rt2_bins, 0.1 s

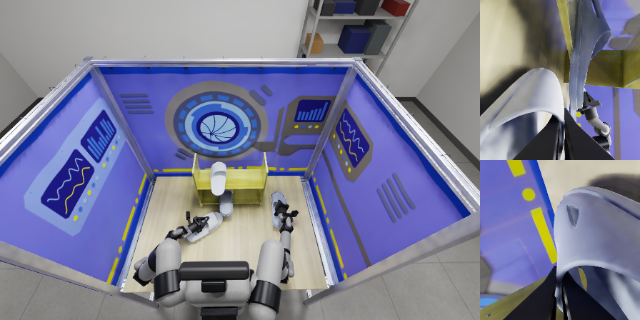R 544 -349 83, 93 -3 -36, -33 30 -89, 4. L 446 122 62, 63 -75 -21, 11 -18 98, 3. Camera -128 -58 1310, 65 -2 -76, -3 -100 1

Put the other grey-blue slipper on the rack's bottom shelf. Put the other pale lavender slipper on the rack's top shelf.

0 128 128 136 128 129 128 255 121 136 131 128 128 128 255
